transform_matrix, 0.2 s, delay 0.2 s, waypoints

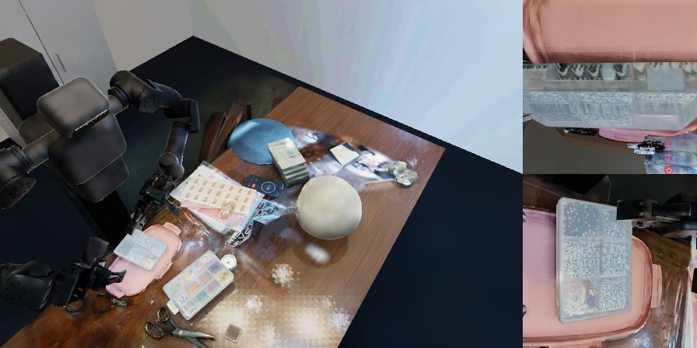R 233 -195 100, -16 58 -80, 98 17 -7, 66. L 127 -47 31, 11 -90 -43, 14 -41 90, 42. Camera 891 -300 1148, -36 53 -77, 82 57 1
right matrix: -0.093 0.983 -0.158 0.233 0.795 0.169 0.583 -0.195 0.600 -0.071 -0.797 0.100; gripper: 0.066
left matrix: 0.985 0.139 0.105 0.127 0.154 -0.410 -0.899 -0.047 -0.082 0.901 -0.425 0.031; gripper: 0.042

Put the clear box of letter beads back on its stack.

right matrix: -0.094 0.983 -0.158 0.233 0.795 0.170 0.582 -0.196 0.599 -0.071 -0.797 0.099
left matrix: 0.986 0.129 0.109 0.127 0.147 -0.329 -0.933 -0.047 -0.085 0.936 -0.343 0.046
